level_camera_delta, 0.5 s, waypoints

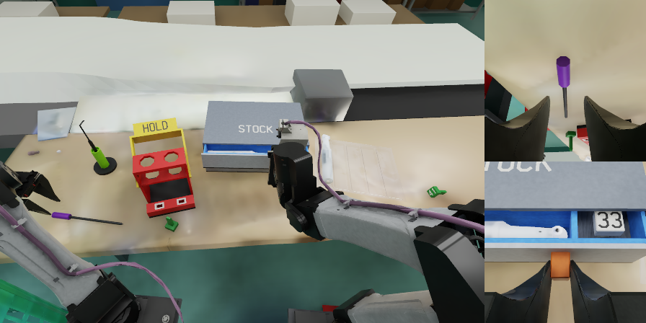R 109 519 419, -1 35 94, 100 0 0, 18. L -475 572 319, 12 99 -1, 13 -1 99, 35. Camera 628, 2 77 64, 100 -2 0

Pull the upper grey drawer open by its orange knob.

R501499419501501501482 L500500500500500500501
